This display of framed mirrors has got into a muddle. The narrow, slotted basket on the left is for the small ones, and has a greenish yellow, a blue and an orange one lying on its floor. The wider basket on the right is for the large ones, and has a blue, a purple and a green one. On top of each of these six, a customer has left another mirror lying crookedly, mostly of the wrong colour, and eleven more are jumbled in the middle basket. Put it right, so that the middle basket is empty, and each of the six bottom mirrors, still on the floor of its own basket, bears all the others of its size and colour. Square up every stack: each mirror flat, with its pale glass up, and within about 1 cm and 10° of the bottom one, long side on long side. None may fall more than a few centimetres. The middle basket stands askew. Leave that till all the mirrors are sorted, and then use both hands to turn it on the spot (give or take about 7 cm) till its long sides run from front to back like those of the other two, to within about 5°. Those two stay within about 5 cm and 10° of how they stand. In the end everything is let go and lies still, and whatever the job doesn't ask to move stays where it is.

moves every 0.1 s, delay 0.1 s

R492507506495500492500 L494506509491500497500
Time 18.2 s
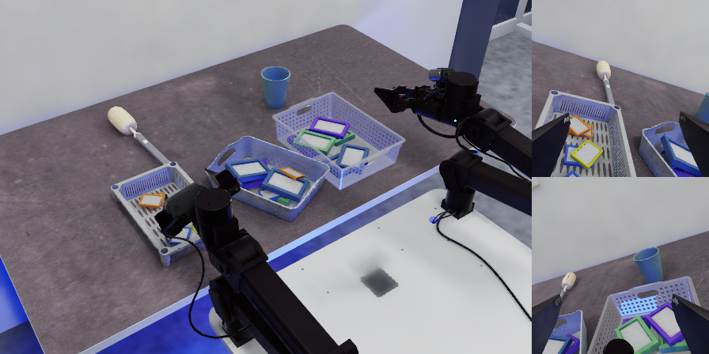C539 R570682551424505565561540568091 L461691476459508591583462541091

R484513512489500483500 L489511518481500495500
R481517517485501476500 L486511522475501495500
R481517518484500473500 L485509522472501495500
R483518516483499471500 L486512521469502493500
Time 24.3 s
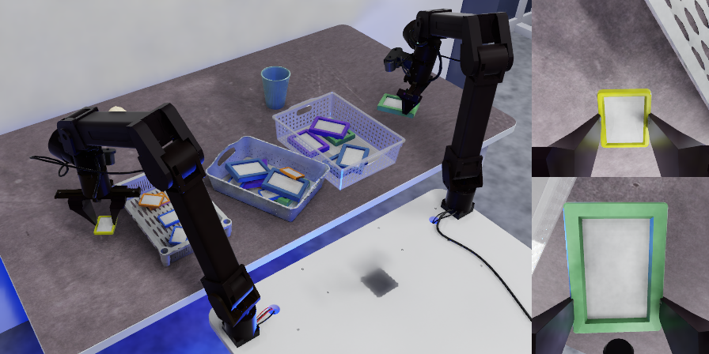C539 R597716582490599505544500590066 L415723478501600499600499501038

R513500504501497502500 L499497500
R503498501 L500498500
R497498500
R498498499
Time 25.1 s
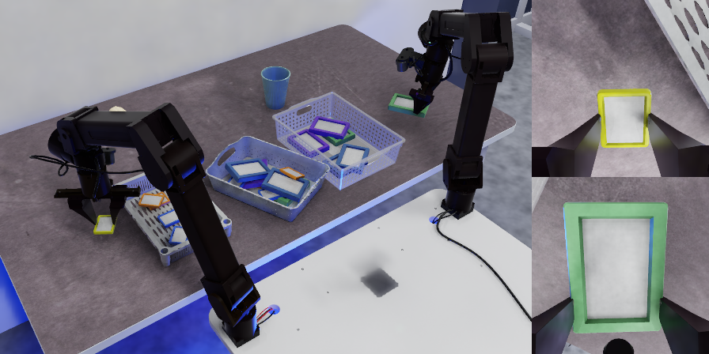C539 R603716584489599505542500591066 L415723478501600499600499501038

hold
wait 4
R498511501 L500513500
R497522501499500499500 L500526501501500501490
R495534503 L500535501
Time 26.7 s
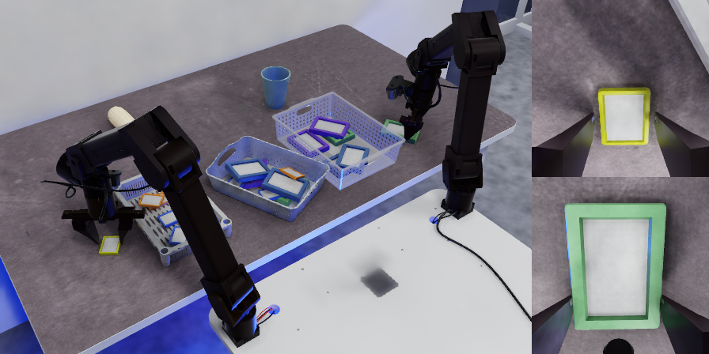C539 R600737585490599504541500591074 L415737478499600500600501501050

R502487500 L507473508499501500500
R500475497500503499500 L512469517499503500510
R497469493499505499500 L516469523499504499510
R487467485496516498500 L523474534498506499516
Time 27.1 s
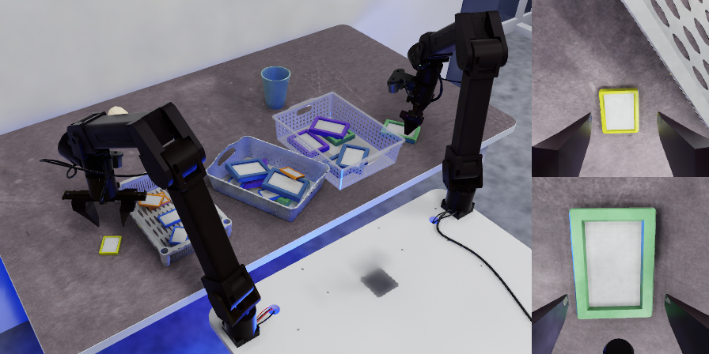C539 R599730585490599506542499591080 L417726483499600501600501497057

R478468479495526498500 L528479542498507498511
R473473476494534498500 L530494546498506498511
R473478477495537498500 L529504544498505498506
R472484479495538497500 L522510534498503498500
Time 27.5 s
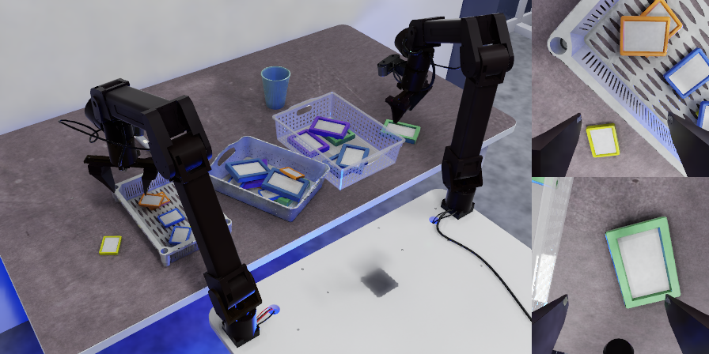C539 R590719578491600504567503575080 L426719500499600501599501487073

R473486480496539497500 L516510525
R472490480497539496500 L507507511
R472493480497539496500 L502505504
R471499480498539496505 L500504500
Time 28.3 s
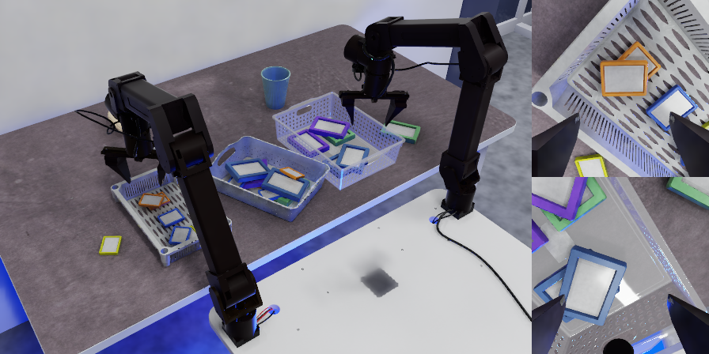C539 R564714559497600498600503495084 L432721509501600500599499485075

R477506488502526496500
R489503496503515497500
R497501502503507498500
R502500506503503497500
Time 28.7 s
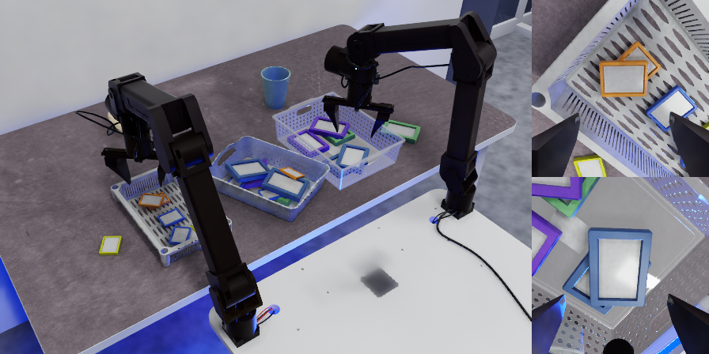C539 R556716554499600496595500470084 L432722509501600499599499486075

R502501505503502497500
R504501505503501497500
R504501504503501497500
R503501503
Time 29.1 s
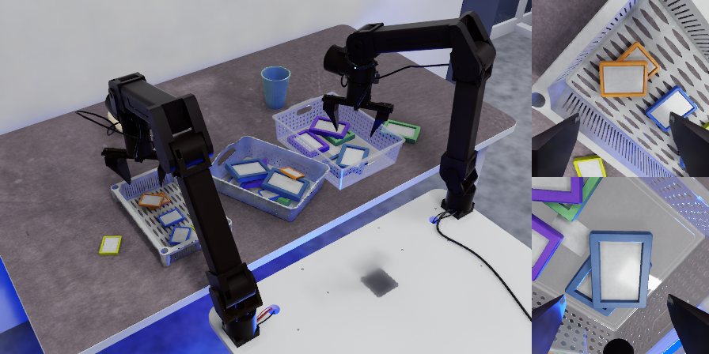C539 R556716554499600498595500468084 L432722509501600499599499486075

R502501502
hold
hold
hold
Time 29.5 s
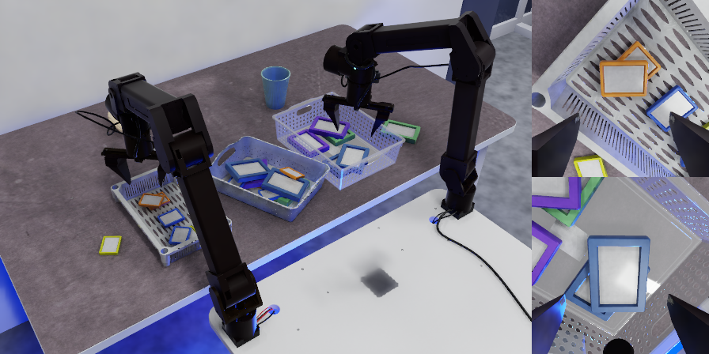C539 R556716555501600499595499468084 L432722509501600499599499486075

hold
R501510502 L500511504
R502519505 L501523508
R502529508 L502532509
R501532510 L502533509
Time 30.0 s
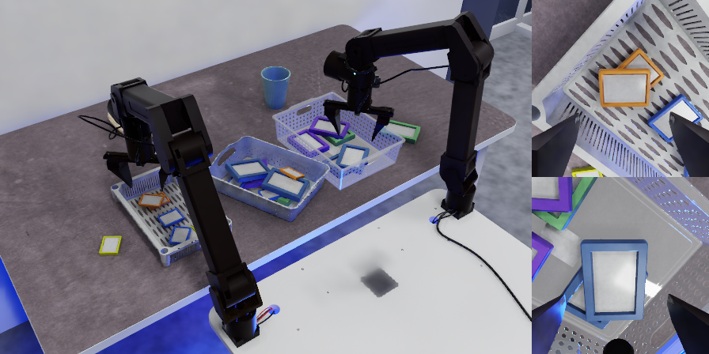C539 R557721556502600498594497467084 L432727511501600499599499485075

R500530509 L500526506
R498526508 L499520503
R497519506 L499511501500500501490
R498514504 L499507500500500500490
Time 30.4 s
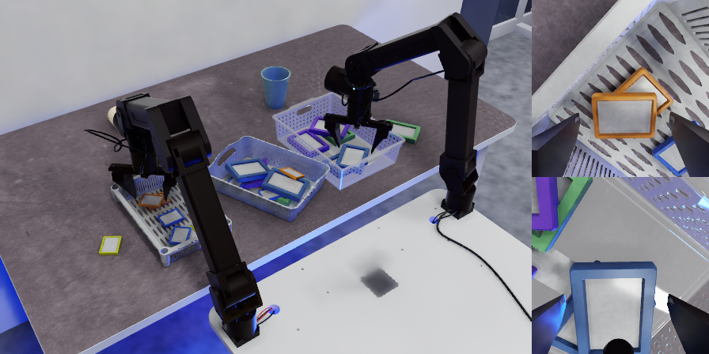C539 R558732558502600498594497467084 L432736512501600499599499485073

R498508503501499502491 L500503500500500500479
R498506502501499501491 L501502499500500500484
R498503502501499501480 L501495499500500500492
R498501501500499501484 L501489499500500500493
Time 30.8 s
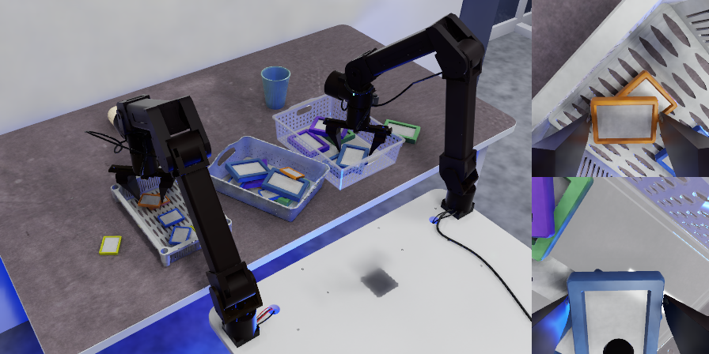C539 R558735558501600499594498467073 L432737513500600499599500485057

R498493500500499501491 L502482500500489499493
R498486500500500501495 L503477501500478500493
R497478498500512501495 L504478501500471500490
R497475495500523501495 L505480500500469500490
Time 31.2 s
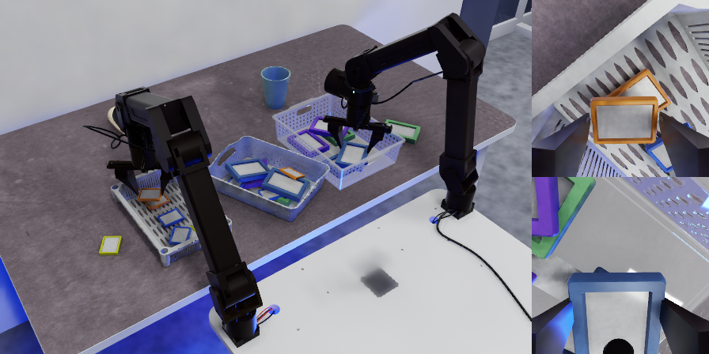C539 R558732558501600499594499465066 L433732513500600498600500502057

R497476493500531500505 L505482500500467500490
R497478493499534500500 L504482501500467500490
R496480493499533500500 L505481502501468500490
R496479492500531500500 L505480501500470500490
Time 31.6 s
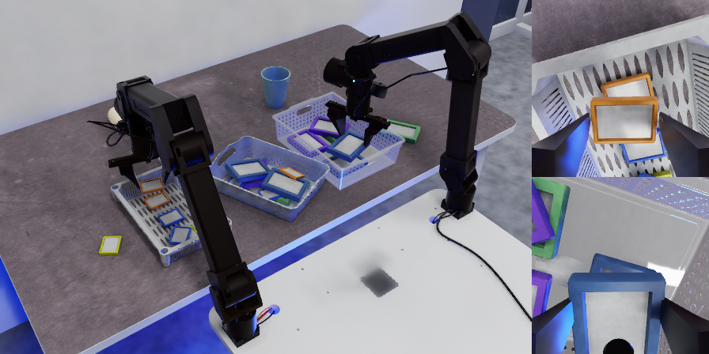C539 R557724557501600499576499435066 L434726514500600498592501540057

R497486494500520500500 L504486500500481500490
R500494497500509500500 L502493499500491500490
L501498498
L500498499
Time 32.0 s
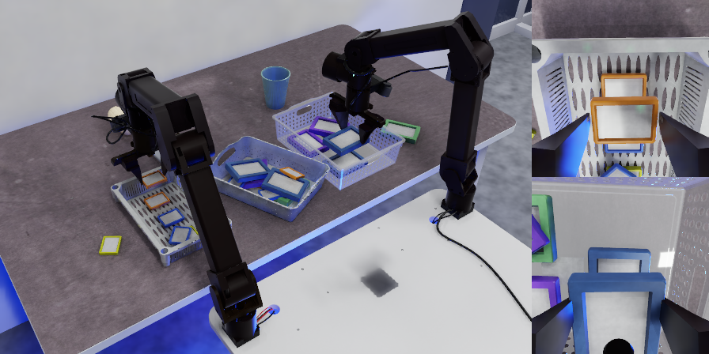C539 R556720555501600499560499420066 L435722515500600498581501558057

L500498499
L500498499
L500498499
L500498499
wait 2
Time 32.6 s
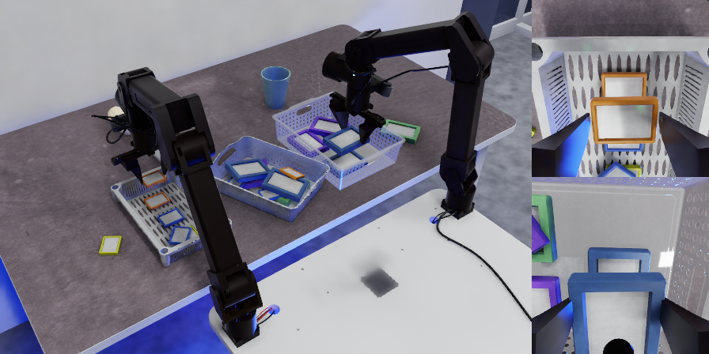C539 R556720555500600499559499420066 L435721514500600498581501559057

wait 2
R500512500 L500512500501501500490
R500525500 L500525501
R498532501 L499533503
R496533502 L497533504502502500490
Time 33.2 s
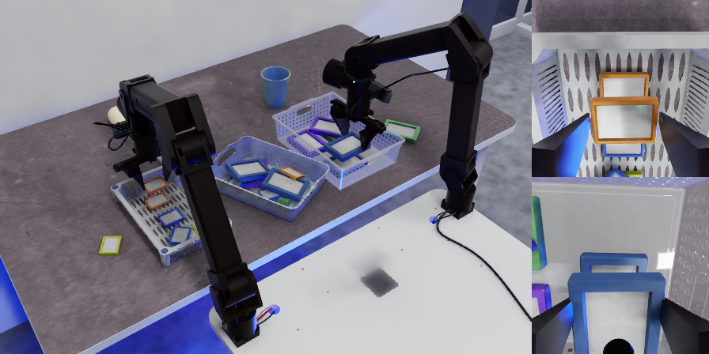C539 R557726554502600499559498420066 L436727514501600498581501559057

R496526503 L498528504
R496519503 L498522503
R497509503500500501515 L498513503501501500514
R498504502500500501515 L499507502500500500513
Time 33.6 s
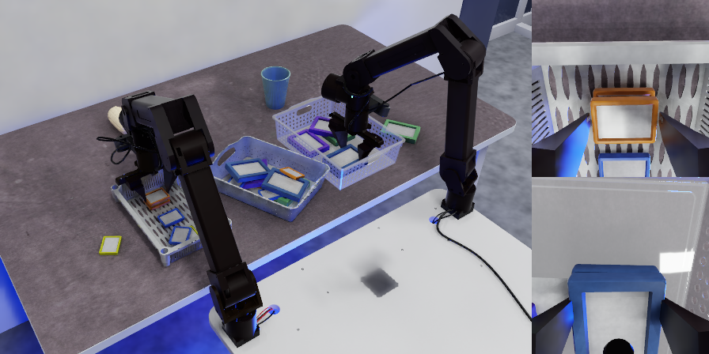C539 R556734554501600499559498420068 L436736514501600499581500558059

R498494503500499501510 L500498499500500500510
R497486505500498501500 L501491497
R496482510500484499500 L506486489500506500500
R496484513499472498500 L510483482500511500500
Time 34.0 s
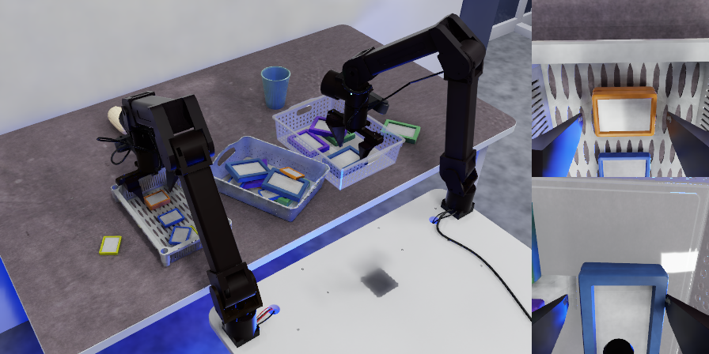C539 R555732556501600499562499421079 L436734513501600499582500557070

R497488514499464497500 L515484473500519500493
R498490513499462497500 L518485468499525500493
R498491512499461497500 L520487465500530501491
R498492513498461497500 L521488464500532501494
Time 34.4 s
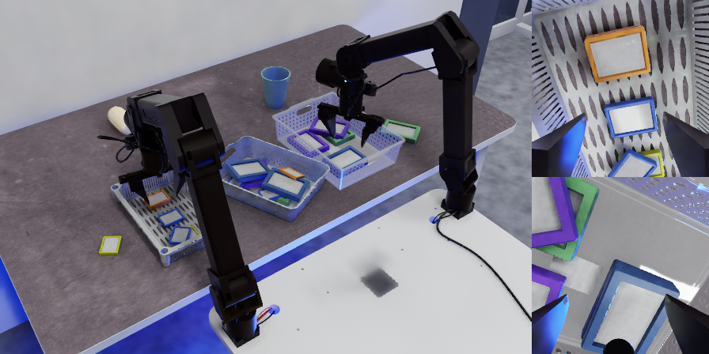C539 R553727561503600499588497453079 L442728502501600499593499537063

R498493513498461496500 L521489464500533501494
R498493513498461496500 L521488465500532501500
R497493513498461497500 L517490471500525501500
R497494514497461497500 L514493477500518500500
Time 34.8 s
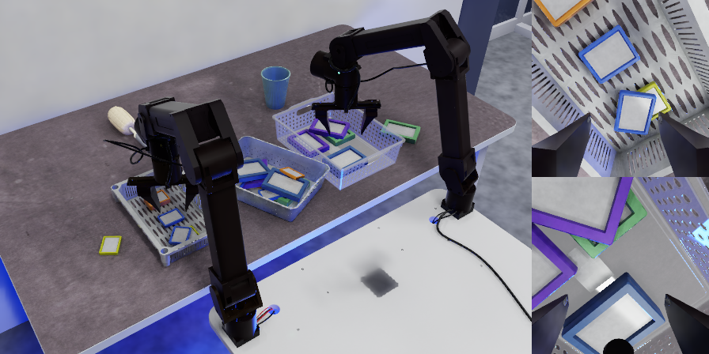C539 R552723565508600500600492498079 L451723488500600499600500501056

R497494514497461497505 L507497488500510500500
R497494514496461497505 L503499496500505500500
R496494514496462498500
R496494514495462498500
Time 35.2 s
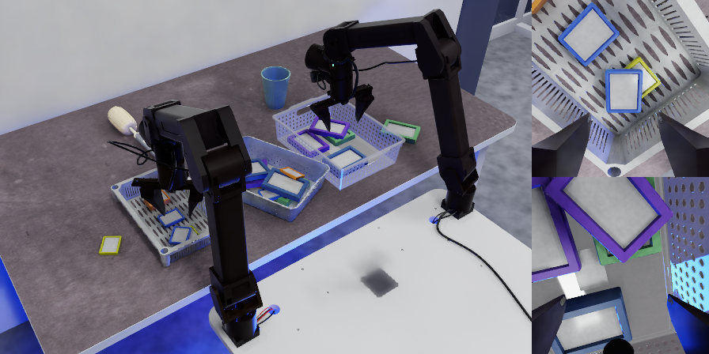C539 R551721570512599500589489544084 L453722483500600499599500490056

R496493514495461497500
R495493515495461497500
R495493516494463497500
R495493517494464498500
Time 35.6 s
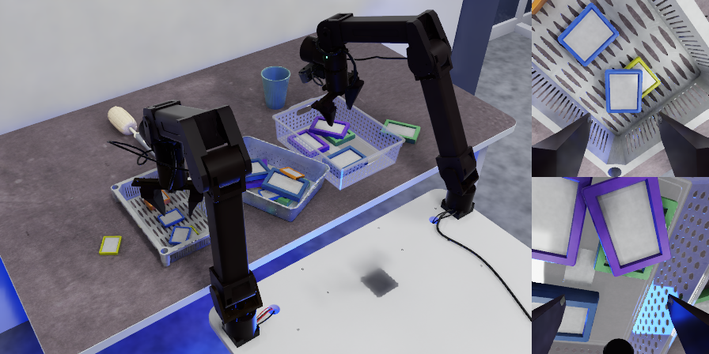C539 R549717576516599502559489580084 L453722483500600499599500489056

R497496510495477499500
R498500503497489500500
R498502499498496501500
R497502500
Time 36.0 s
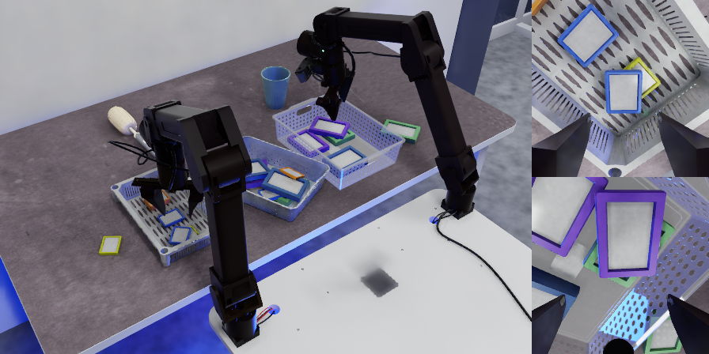C539 R549716579518598502537492592084 L453722484500600499599500489056

R497502500
R497502500
R497502500
R497502500
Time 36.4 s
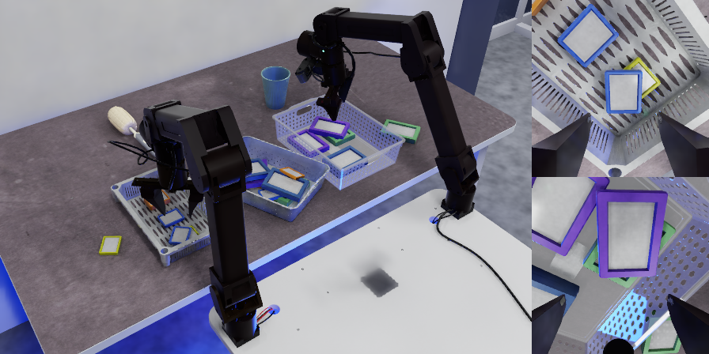C539 R549716579517598502536492593084 L453722484500600499599500489056

R498501500
hold
hold
hold
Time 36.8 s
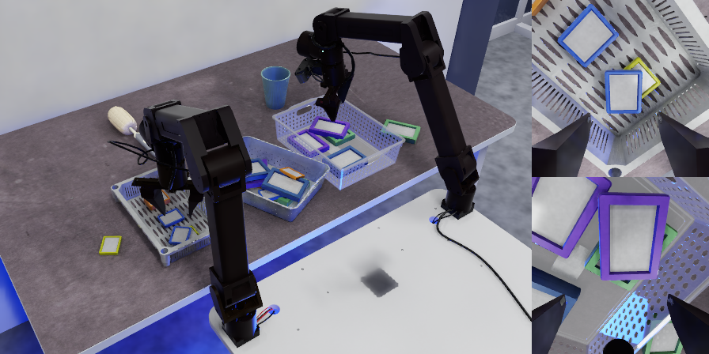C539 R548716579517599501536493593084 L453722484500600499599500489056

hold
R495509505501500502500 L500512500
R490517510502500504500 L499524499
R486528516503500507500 L499531499
R484533518504500510500 L498532501
R486532516503500508500 L498526502
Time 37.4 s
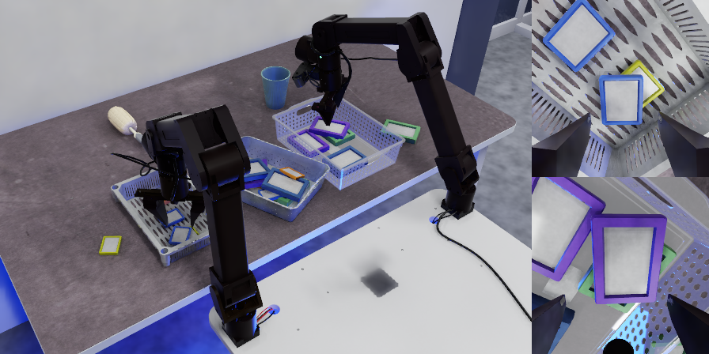C539 R545723583511599503537493593084 L454730483500600498599499488056

R488528513503500506500 L497520502
R493521507502500503500 L498512501501500500489
R497516504 L498507500500500500489
R499510502500500501491 L499503500500500500479
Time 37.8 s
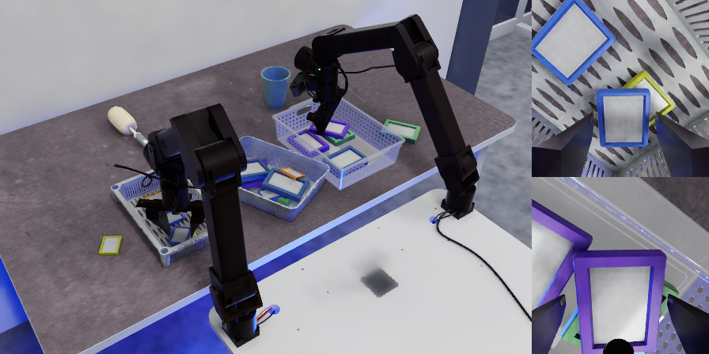C539 R542733587505600506537493592084 L453737483500600499599500488049

R500507502500500500491 L499502500500499500484
R500504501500500500480 L498495501500500499491
R500502500500500500484 L498488503499500499492
R499494498500500500491 L495481510499512499492
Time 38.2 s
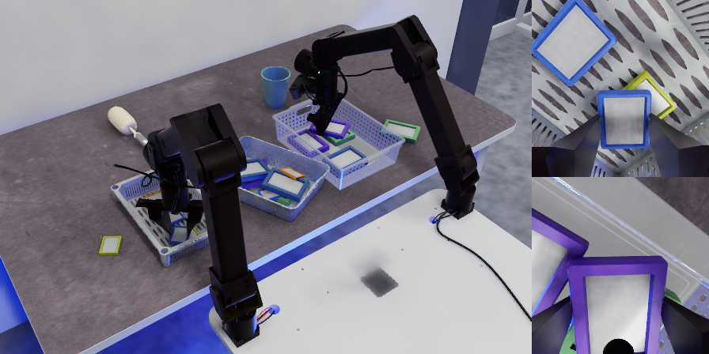C539 R542735587504600506538493592068 L453736484500600499599500488039

R497486496499501500495 L493479515499524499490
R489477489497512503495 L493481517499532499490
R483472482495523505495 L494484516499535499490
R479472477493531506505 L494487517498536499490
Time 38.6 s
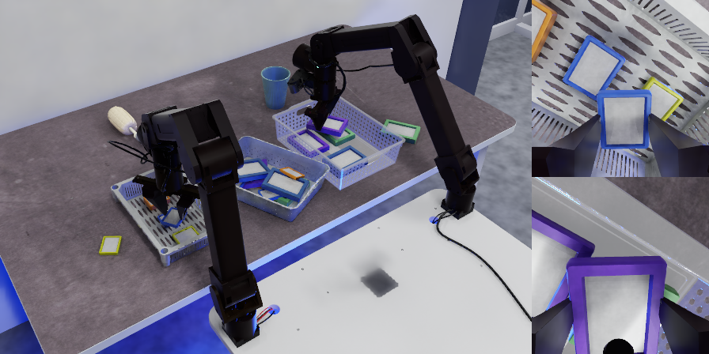C539 R539730586502600504545495589066 L449728490499600500592501460038

R479475476491535506500 L493487518498536499490
R480478477491533505500 L493488518498533499490
R481481479492529503500 L492488517498530499490
R489489486495517501500 L496494509498519499490
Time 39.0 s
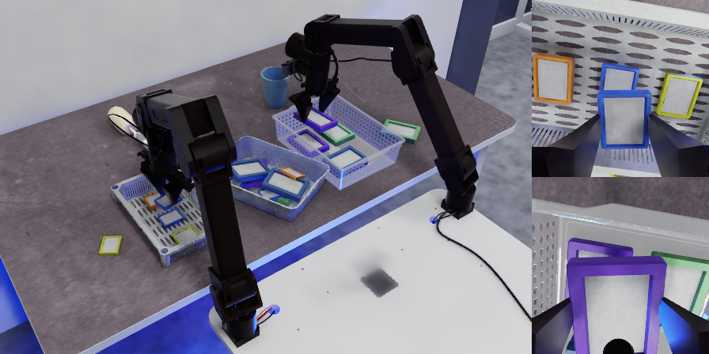C539 R530720578494600496575508566066 L446722498499600501567501426038

R497497493498508500500 L500499501498508499490
R502501499499503499500 L502501498498502499490
L501502499
hold
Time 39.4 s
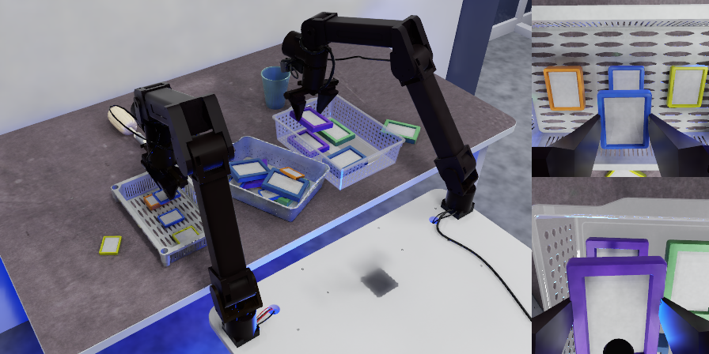C539 R528719576492599493581510557066 L445721500499600500558500419038

L501502499
hold
hold
hold
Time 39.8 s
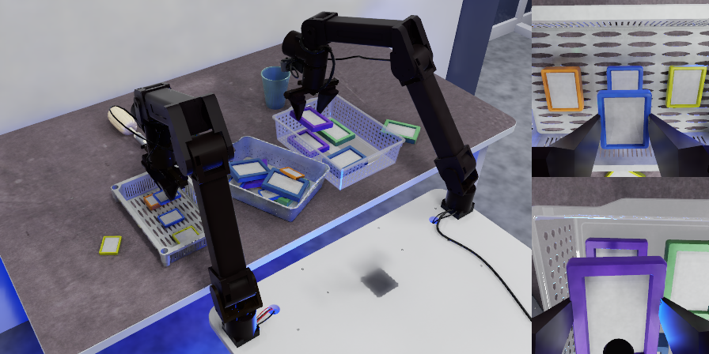C539 R528719576492599493582510557066 L445721500500600499558499419038

hold
R499512499501500499500 L500512500
R498524499501500498500 L501524500
R496531498 L501533501501500499490
R495532499500499499500 L500533502
